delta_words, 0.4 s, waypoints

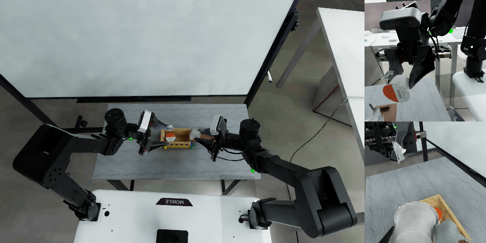R 73 677 344, -92 23 32, 34 9 94, 30. L -41 648 327, 99 0 -14, -14 -1 -99, 58. Camera 817, 1 86 51, 100 -1 0

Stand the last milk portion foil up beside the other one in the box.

R left 36 up 30 near 25 tipaway 7 ccw 11 tipleft 11 close 4 L right 0 tipaway 0 open 1
